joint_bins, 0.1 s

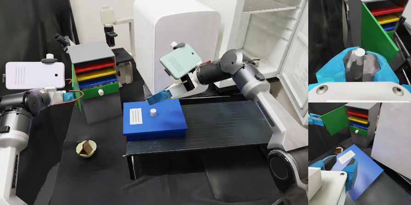R joints 13 83 -92 35 61 96, 386 -47 299, 56 58 -59, 72 -70 -1, 52. L joints 4 80 -87 -5 45 144, 462 282 283, 89 -6 -46, -6 -100 1, 14. Camera -219 32 744, 79 -9 -61, -12 -99 -1

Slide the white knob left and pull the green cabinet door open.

128 128 128 128 128 128 99 134 130 124 120 133 137 17
